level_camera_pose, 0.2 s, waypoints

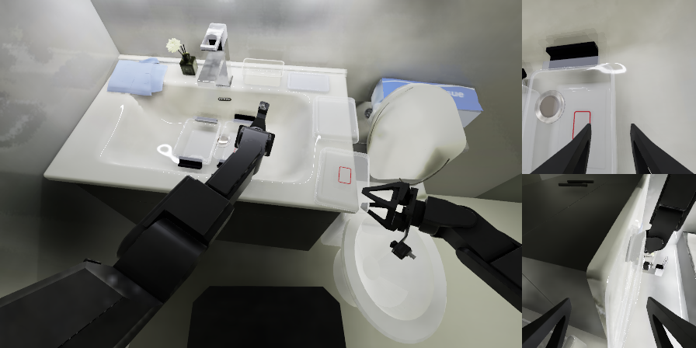R 251 504 223, -84 31 45, -31 -95 8, 74. L -17 576 455, -1 78 62, 96 17 -20, 39. Base. Camera 510, 0 86 50, 100 0 0
R563626306416531545469405508074 L496644364499578562596517480039 B500500500

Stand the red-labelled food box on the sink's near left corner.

R563624306415528546472404507065 L495646364498578563596518480034
